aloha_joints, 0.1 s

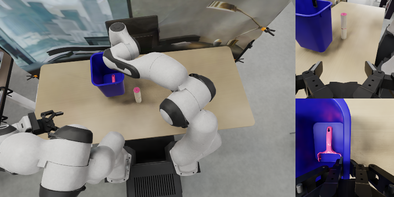R joints 21 16 12 -102 3 120 -19, 534 129 271, -2 10 -99, 8 -99 -10, 7. L joints 53 -13 21 -139 -30 83 100, 210 451 304, 34 -75 -57, -91 -41 0, 80. Camera -37 3 1193, 35 -2 -94, -10 -100 -2
[0.924, -0.225, 0.362, -2.420, -0.521, 1.440, 1.751, 0.94, 0.358, 0.279, 0.215, -1.788, 0.045, 2.097, -0.324, 0.09]

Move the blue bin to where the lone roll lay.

[0.924, -0.225, 0.362, -2.420, -0.521, 1.440, 1.751, 0.94, 0.445, 0.269, 0.267, -1.817, -0.003, 2.116, -0.251, 0.00]
